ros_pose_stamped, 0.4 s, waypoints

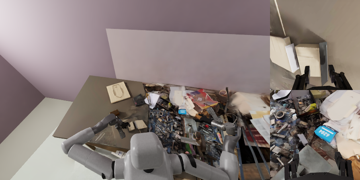R 362 -540 156, 72 40 -57, 49 -87 1, 72. L 367 132 43, 9 -44 -89, -18 88 -45, 38. Camera -78 59 1095, 67 -3 -75, -7 -100 -3
right_pose: {position: {x: 0.3622, y: -0.5398, z: 0.1557}, orientation: {x: -0.857, y: -0.227, z: -0.449, w: 0.114}}
right_gripper: {position: 0.0724}
left_pose: {position: {x: 0.3672, y: 0.1320, z: 0.0425}, orientation: {x: -0.097, y: 0.968, z: -0.230, w: 0.024}}
left_gripper: {position: 0.0382}

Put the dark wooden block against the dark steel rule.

left_pose: {position: {x: 0.4246, y: 0.1828, z: 0.0785}, orientation: {x: 0.116, y: 0.974, z: -0.173, w: 0.092}}
left_gripper: {position: 0.0720}
